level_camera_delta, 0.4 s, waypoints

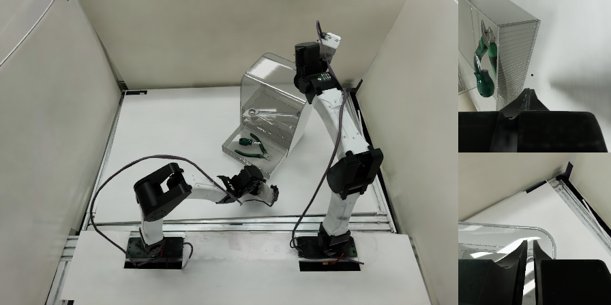R 284 609 694, 49 35 80, 85 3 -53, 7. L 65 915 456, 50 67 55, -20 71 -67, 0. Camera 956, -2 85 53, 100 3 0

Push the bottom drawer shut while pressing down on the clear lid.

R500506500497499499499 L500507500504502503500
